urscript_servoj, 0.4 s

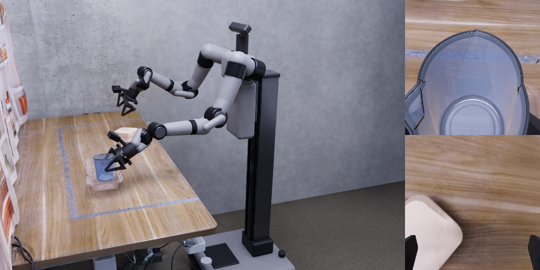R joints -15 26 1 -118 35 90 19, 581 -286 151, 56 -19 -81, 8 -96 28, 89. L joints -22 3 13 -74 2 32 -8, 743 304 100, 88 6 -46, 7 -100 0, 61. Torso joints 699. Base. Camera 902 1877 791, -32 -88 -34, -94 34 0
servoj([-0.2663, 0.4524, 0.0148, -2.0527, 0.6057, 1.5664, 0.3397]) # right
rq_move(2) # right
servoj([-0.3755, 0.0593, 0.2218, -1.2899, 0.0301, 0.5621, -0.1405]) # left
rq_move(83) # left
set_torso([0.699])
set_base([0.000, 0.000, 0.0000])

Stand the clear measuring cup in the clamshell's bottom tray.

servoj([-0.3932, 0.0469, 0.2331, -1.1819, 0.0132, 0.4760, -0.1466]) # left
rq_move(92) # left
